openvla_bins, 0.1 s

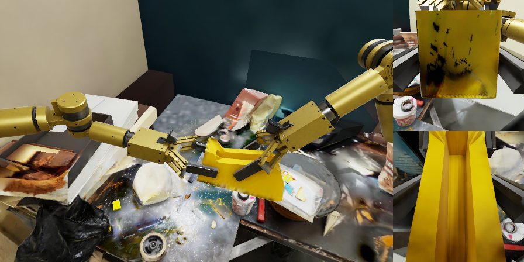R 101 87 572, -72 55 43, 18 -44 88, 78. L 56 78 576, 97 24 -8, -18 46 -87, 80. Camera 879, 0 -75 -66

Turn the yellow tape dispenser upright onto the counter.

129 129 129 133 129 128 169 128 128 129 132 129 127 168
